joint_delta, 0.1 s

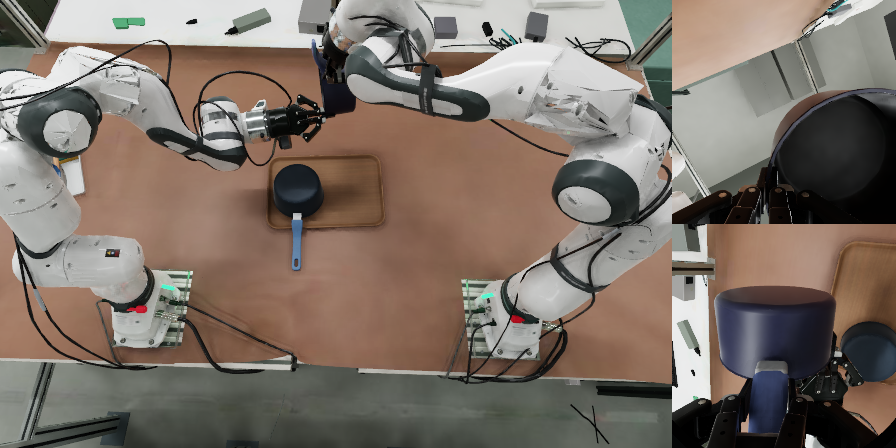R joints 38 8 13 -96 -8 131 131, 478 14 435, 34 28 -90, -91 -16 -39, 36. L joints 4 22 -39 -129 -125 115 7, 449 2 299, 17 -98 9, 89 19 41, 6. Camera -224 -22 1153, 38 0 -93, 2 -100 1

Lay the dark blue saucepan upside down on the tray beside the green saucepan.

R500500500500500500500464 L500500500500500500500518
